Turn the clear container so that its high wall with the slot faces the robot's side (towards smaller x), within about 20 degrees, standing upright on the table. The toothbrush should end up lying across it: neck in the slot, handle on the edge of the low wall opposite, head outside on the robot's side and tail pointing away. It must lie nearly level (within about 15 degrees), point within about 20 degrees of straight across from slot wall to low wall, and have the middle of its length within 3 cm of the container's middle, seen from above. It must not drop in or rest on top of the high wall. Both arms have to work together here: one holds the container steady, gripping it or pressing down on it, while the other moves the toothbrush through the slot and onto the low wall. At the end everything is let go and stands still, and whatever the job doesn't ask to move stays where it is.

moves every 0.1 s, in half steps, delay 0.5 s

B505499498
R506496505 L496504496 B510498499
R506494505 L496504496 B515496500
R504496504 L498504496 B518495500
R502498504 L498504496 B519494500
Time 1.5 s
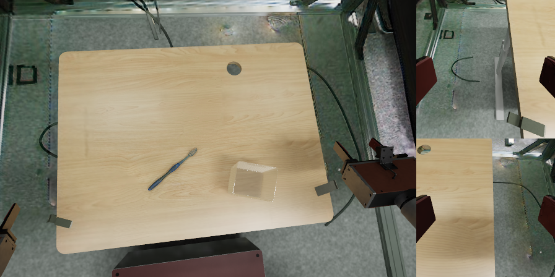C578 R598640272493568573599498511084e617601136 L391653234493568573599500510084e400603096 E500558

L498502498 B519494500
B519494500
B519495500
B519495500
B519495500
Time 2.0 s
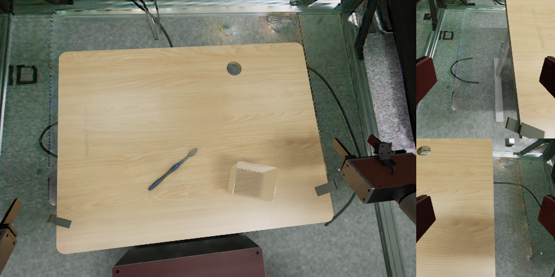C578 R598640275493568573599498511084e617601139 L392653237493568573599500510084e401603099 E500558

B519494500
B519494500
B519494500
B519494500
B519494500
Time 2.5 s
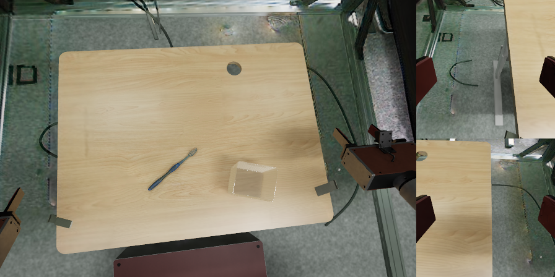C578 R599640282493568573599498511084e618601146 L392653244493568573599500510084e402603106 E500558

B519494500
B519494500
B519494500
B519494500
B519494500
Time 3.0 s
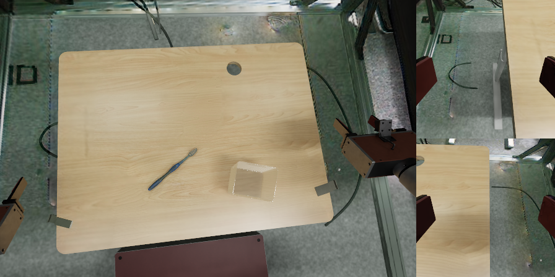C578 R600640287493568573599498511084e619601151 L393653249493568573599500510084e402603111 E500558

B519495500
B519495500
B519495500
B519494500
B520494500
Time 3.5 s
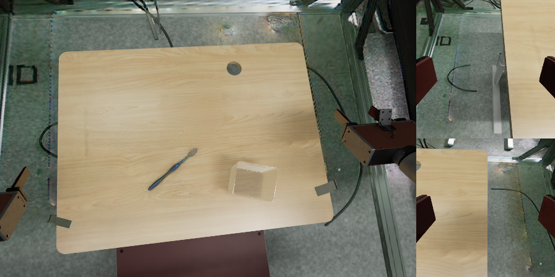C578 R601640294493568573599498511084e619601158 L394653255493568573599500510084e403603118 E500558

B520494500
B520494500
B519494500
B519494500
B519494500
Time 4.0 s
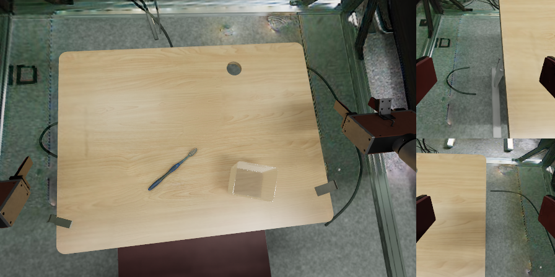C578 R601640299493568573599498511084e620601163 L395653261493568573599500510084e404603123 E500558

B519494500
B519494500
B519494500
B519494500
B519495500
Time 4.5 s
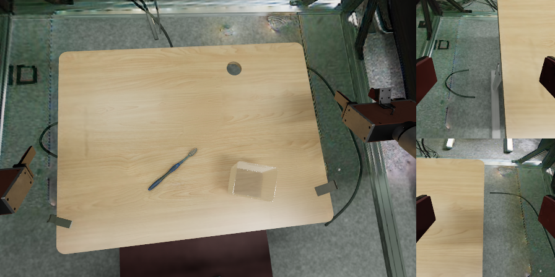C578 R602640305493568573599498511084e621601169 L396653267493568573599500510084e405603129 E500558

B519495500
B519495500
B519494500
B519494500
B519494500
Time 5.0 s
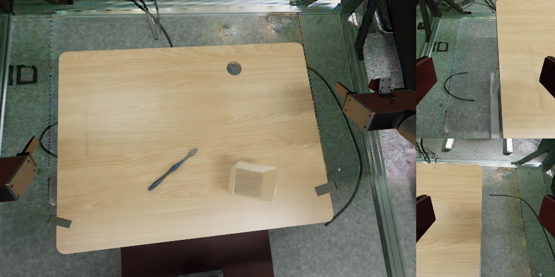C578 R603640311493568573599498511084e622601175 L396653273493568573599500510084e406603136 E500558

B519494500
B519494500
B519494500
B519494500
B519494500
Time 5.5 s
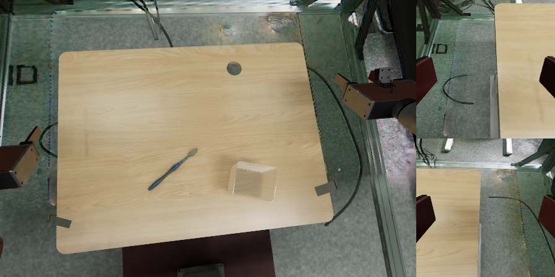C578 R604640317493568573599498511084e623601181 L397653279493568573599500510084e406603142 E500558

B519494500
B520495500
B520495500
B520495500
B519494500
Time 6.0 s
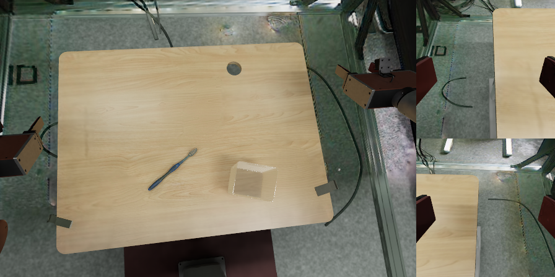C578 R605640323493568573599498511084e623601187 L398653285493568573599500510084e407603147 E500558

B519494500
B519494500
B519494500
B519494500
B519494500
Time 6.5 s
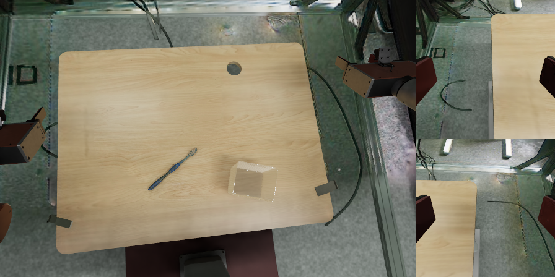C578 R605640329493568573599498511084e624601193 L399653291493568573599500510084e408603153 E500558

B519494500
B514496500
B510497500
B505498500
hold
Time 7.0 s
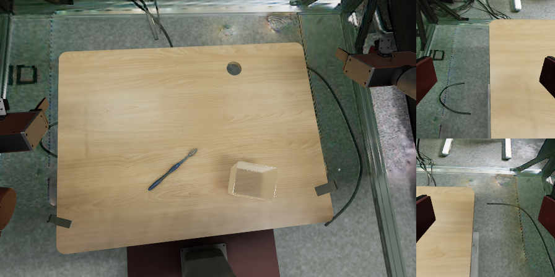C578 R606640335493568573599498511084e625601199 L400653297493568573599500510084e409603159 E500558

hold
hold
R489498489496490500466
R478494476492480497466
R462490456486460497483
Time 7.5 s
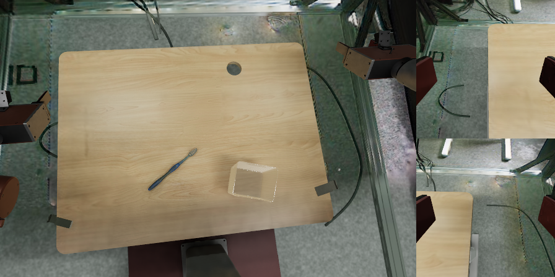C578 R607640339493568573599498511084e626601203 L400653300493568573599500510084e409603163 E500558

R444486438482444494495
R441484430481438492500
R435486427479436490500
R435488427481436488500
R435490427481434486500
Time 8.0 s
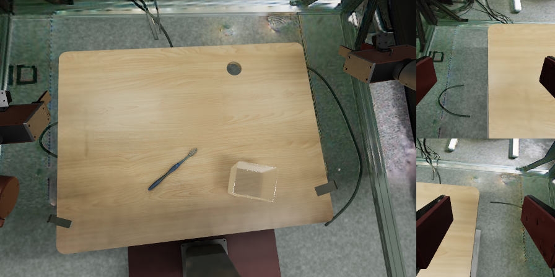C578 R601640333482572567596498528053e631599204 L400653300493568573599500510084e409603163 E500558

R435492425484434482500
R433492427488434481500
R433496427490434479500
R433498427490434479500
R433502427494434477500
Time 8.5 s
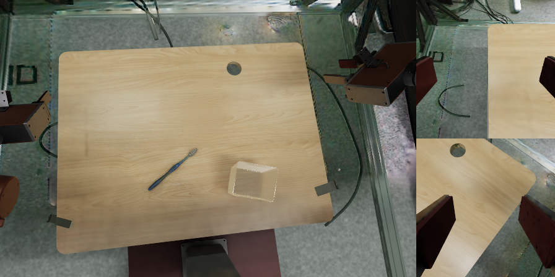C578 R586637315460584538568499574051e641595212 L400653301493568573599500510084e409603163 E500558

R433504427498434478500
R433506427500434478500
R433508427502432476500
R433512427506432477500
R433514429510434479500
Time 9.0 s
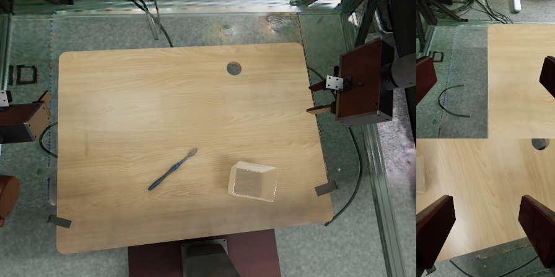C578 R569636295465594504512500599051e638591227 L400653301493568573599500510084e409603163 E500558

R433516429512434481500
R433518427514434481500
R431522429516434483500
R431526427518432486500
R435526431519436488500
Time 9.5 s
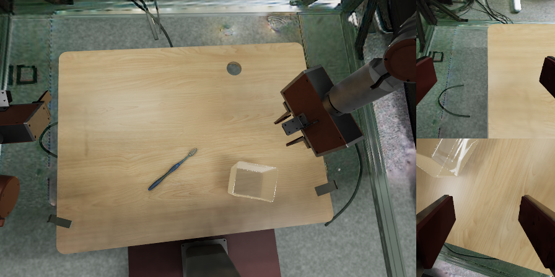C578 R551640273490599492446502584051e623588236 L400653301493568573599500510084e409603163 E500558

R438524433519438490500e443518464
R455518451515456493500e456524453
R467514465508474497500
R485506484504486498500
R496500496e495506489
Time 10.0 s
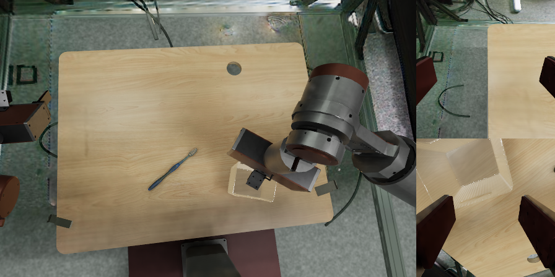C578 R534646255507600506408504538051e608588237 L400653301493568573599500510084e409603163 E500558

Re497506490
hold
hold
hold
R500506502
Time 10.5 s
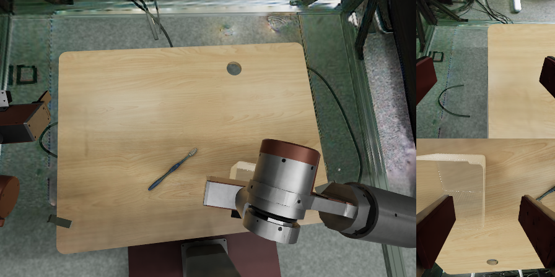C578 R526648248507598516401504514051e601591231 L400653301493568573599500510084e409603163 E500558

R502510504
R505520509e499518466
R507528513500502500500e500522456
R505532511
R505532511
R505534509500502500483e499514468
R503534506500502500483e496516459
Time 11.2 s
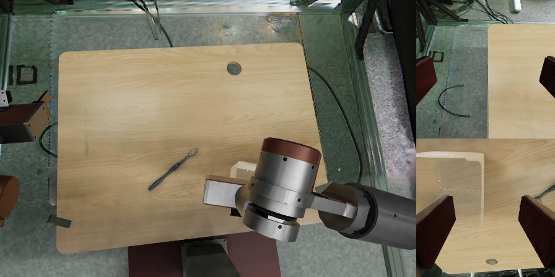C578 R527650249506598517401504514051e601592229 L400653301493568573599500510084e409603163 E500558

R502534502500502500493
R502530504
R502522502
R502514502e495508473
R500506500e492508475
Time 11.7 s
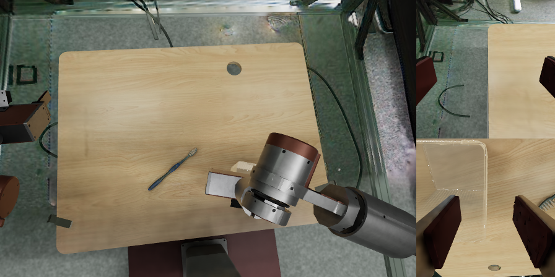C578 R528660251507598516401504516036e602596222 L400653301493568573599500510084e409603163 E500558

hold
hold
hold
R500500500500498500465
R500500500500500500465
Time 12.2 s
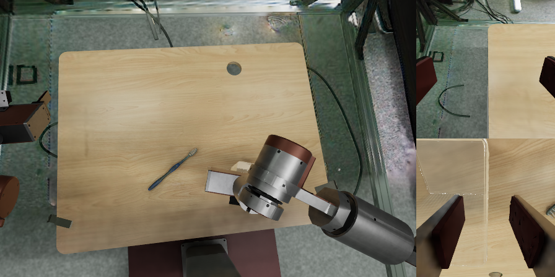C578 R529664252507598516401504516035e601598217 L400653301493568573599500510084e409603163 E500558

R500500502500500500483
hold
hold
hold
R500494500
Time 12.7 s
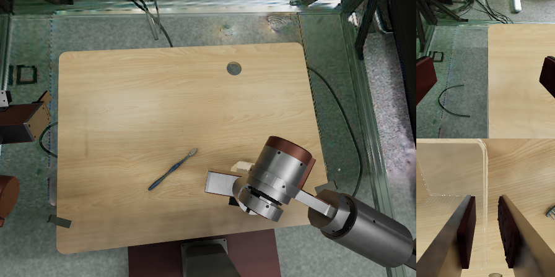C578 R528664252507598516401504516002e601598216 L400653301493568573599500510084e409603163 E500558

R500490500
R501486514500514500499
R501482530500528500499
R497484550500546500499e457488506 L502500498
R497488564500562500499e446482515
R499490568500568500499 L529496493494508499500
R503492573500570500499 L554492485488514499500
R505492569500570502499 L589488477480522500460
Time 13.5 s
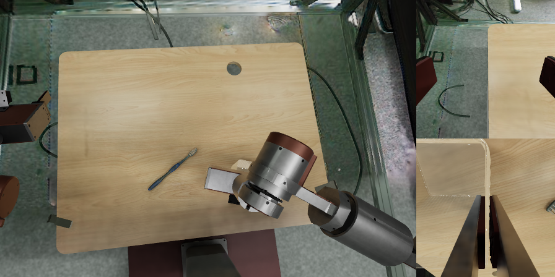C578 R528662255508598516403504526002e598597217 L400653301493568573599500510084e409603163 E500558

R507492567500570502499 L614488469474530501460
R512494562500570500499 L626490467472534501470
R512494558500570500499 L626494467472534503487
R515496554500570500499e483460551 L628498467473532505493
R517496552500570500499e489460553 L628502467473532507500
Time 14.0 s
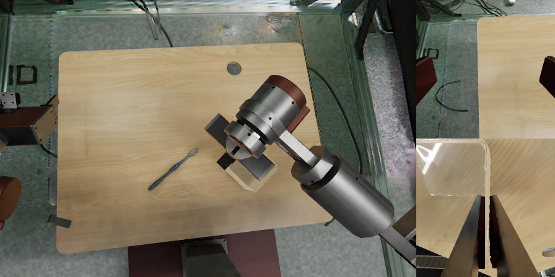C578 R530660273516598507438504578002e586591223 L411652297500575567600500501067e408603166 E500558

R517496548500570500499 L628510467473534509500
R516498544500570500499 L628514469473534509500
R514500538500570500499 L626520469475532511500
R513500533500570502499 L626524469476532514500
R511500529500570502499 L626528469476532514500e552470582
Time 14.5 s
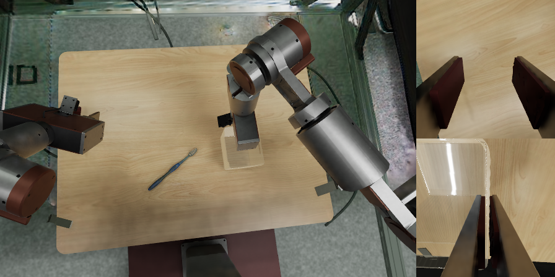C578 R533660286518598497494504600002e579583233 L441651289512588546596501473038e411603177 E500558

R511502527500570500499 L624532470478532516500e554462586
R508502523500568500499 L611536473482530516500
R506504521500570500499 L609536475482528514500
R502506516500568500499 L580526482487520511500e561456556
R499506514500564500499 L556514488491514507500e537464546
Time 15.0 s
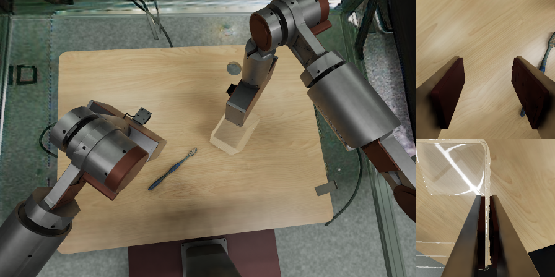C578 R537660296512598486558504582002e577574242 L474657279512598519583500445038e426599195 E500558

R499504510500544500499 L524506496498508504500
R499502506500528502499 L508500501
R500500504500514502499
hold
hold
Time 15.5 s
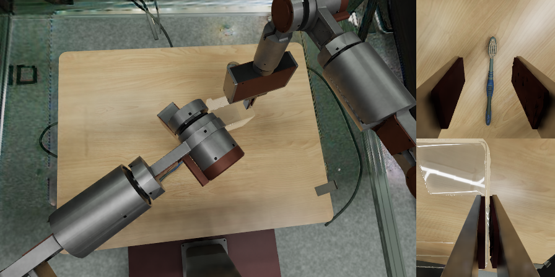C578 R538661302502598482596504529002e579571247 L500666272502600501568499427038e442589212 E500558

hold
hold
L500512498
L500524498
L496544498
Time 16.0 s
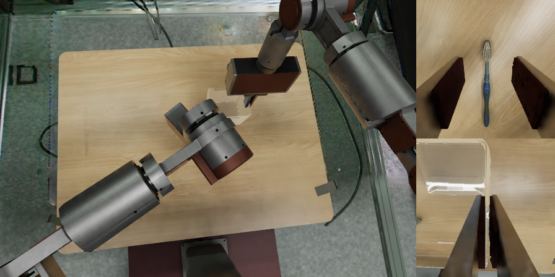C578 R538662303498598482599504511002e580571247 L502667272501600500566500425038e443587214 E500558

L494560495
L494560495498502502495
L496556498498502502495e509490513
L500540500
L500524500
L502512500
L500506500
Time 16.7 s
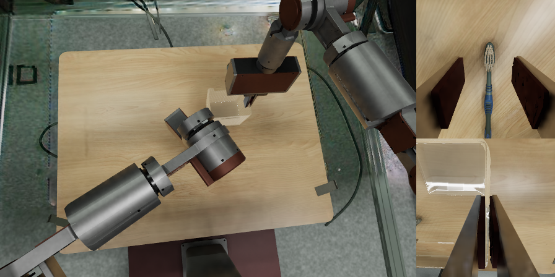C578 R538662303498598482599504511002e580571247 L501677272501600500566500425036e444587214 E500558

hold
hold
hold
hold
L500502500500500500489
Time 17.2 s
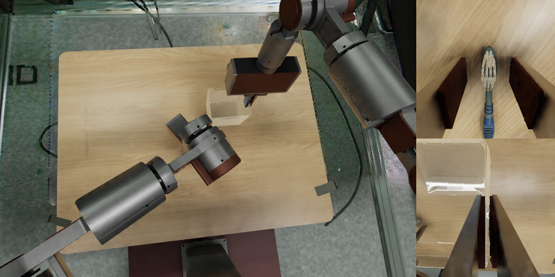C578 R538662303498598482599504511002e580571247 L501685271500600500566500424034e446585216 E500558

L500504500500500500489
L500502500500500500473
L500502498500500500476
L500500500500500500489
L500500500500500500489
L500500500500500500489
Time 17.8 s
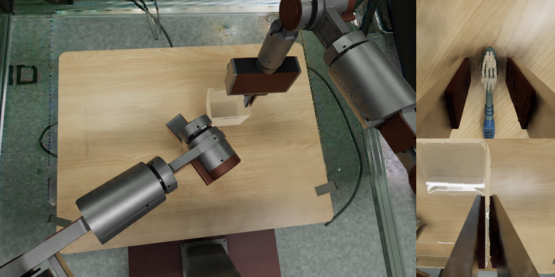C578 R538662303498598482599504511002e580571247 L501686271500600500566500424026e446585216 E500558

L500490500
L500478500
L501462490500508500490
L502452480500514500490
L506456456500534500490
L512462439500552500490
L513468427500562500490
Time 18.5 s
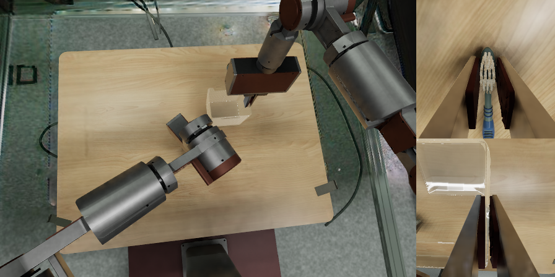C578 R538662303498598482599504511002e580571247 L501684272500600500565500424012e445586215 E500558

L514472425500566500490e488526455
L513476429500568500490e499524452
L517478431498566500490
R494500495 L516478439500566500490
R491500493 L514480445500568500490e501512472
